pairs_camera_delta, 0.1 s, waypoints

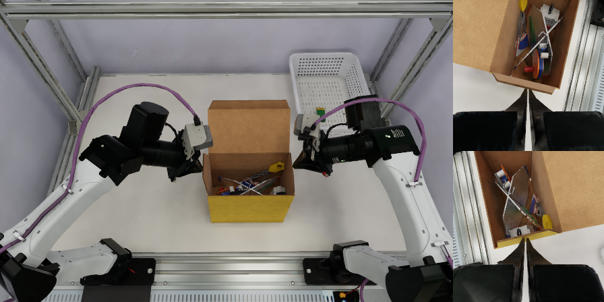R 171 33 780, -80 14 59, 22 -83 51, 0. L -65 41 781, 78 13 61, 26 82 -50, 0. Camera 954, -1 -51 -86

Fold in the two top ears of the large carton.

R: position x=-10 y=-3 z=+3 rotation rx=+0.2 ry=+0.7 rz=+0.8 | L: position x=+16 y=-7 z=+3 rotation rx=+0.4 ry=+0.3 rz=-1.3
